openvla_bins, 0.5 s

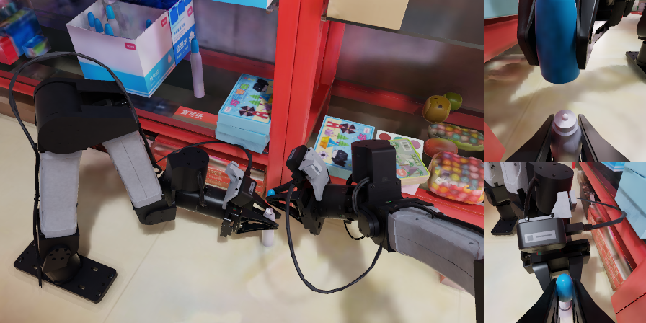R 59 63 719, -86 -3 51, 39 -68 62, 15. L 58 110 774, 96 28 -3, -24 74 -63, 21. Camera 736, 0 -68 -74

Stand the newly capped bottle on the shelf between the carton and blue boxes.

127 136 138 128 128 128 0 128 128 128 128 127 127 0
